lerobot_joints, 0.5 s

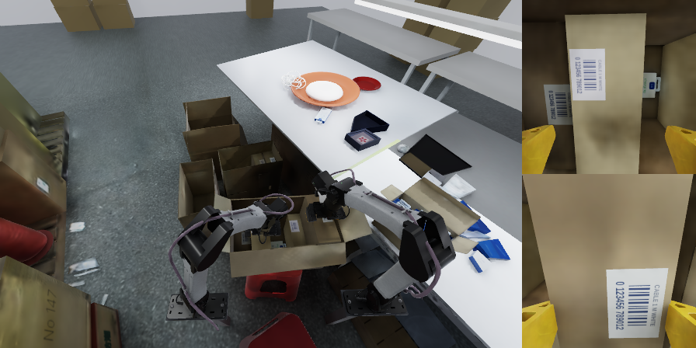R joints 27 94 69 -58 2 23, 286 -170 97, 13 4 -99, 7 -100 -3, 81. L joints -46 110 67 -40 -13 -49, 276 77 8, 25 8 -96, 7 -100 -7, 94. Camera -111 65 869, 63 1 -77, -2 -100 -3
{"right_j1.pos": 26.8, "right_j2.pos": 93.6, "right_j3.pos": 69.3, "right_j4.pos": -57.9, "right_j5.pos": 1.9, "right_j6.pos": 22.9, "right_grip.pos": 86, "left_j1.pos": -46.5, "left_j2.pos": 110.2, "left_j3.pos": 67.1, "left_j4.pos": -40.4, "left_j5.pos": -13.3, "left_j6.pos": -49.2, "left_grip.pos": 100}

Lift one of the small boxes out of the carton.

{"right_j1.pos": 26.1, "right_j2.pos": 93.6, "right_j3.pos": 69.1, "right_j4.pos": -56.2, "right_j5.pos": 1.0, "right_j6.pos": 22.8, "right_grip.pos": 81, "left_j1.pos": -46.1, "left_j2.pos": 111.7, "left_j3.pos": 63.4, "left_j4.pos": -35.3, "left_j5.pos": -13.3, "left_j6.pos": -48.8, "left_grip.pos": 100}
